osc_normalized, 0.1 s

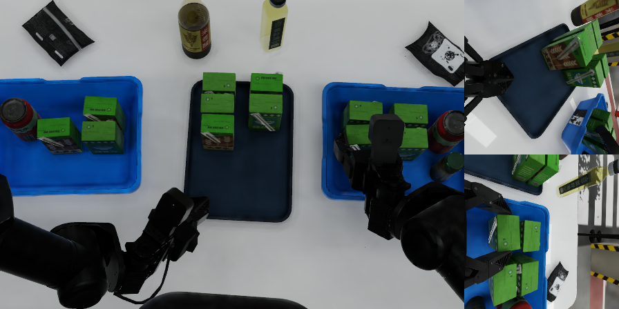R 498 -246 89, 71 2 -71, 3 -100 1, 66. L 374 52 20, 59 -43 -69, -59 -81 1, 0. Camera 134 -10 1176, 28 1 -96, 3 -100 0

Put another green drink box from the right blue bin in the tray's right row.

[0.004, -0.001, 0.004, 0.000, 0.000, 0.000, 0.10, 0.000, 0.000, 0.000, 0.000, 0.000, 0.000, 1.00]
